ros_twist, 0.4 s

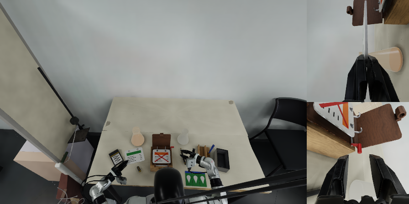R 303 -122 135, 52 80 -31, 60 -7 80, 27. L 245 224 149, 72 -69 -1, -1 0 -100, 3. Camera -116 59 1077, 68 0 -73, -1 -100 -1

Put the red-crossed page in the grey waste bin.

right_twist: {linear: {x: -0.090, y: 0.093, z: -0.067}, angular: {x: -0.45, y: -0.95, z: 0.33}}
right_gripper: {position: 0.027}
left_twist: {linear: {x: 0.000, y: 0.000, z: 0.000}, angular: {x: 0.00, y: 0.00, z: 0.00}}
left_gripper: {position: 0.000}
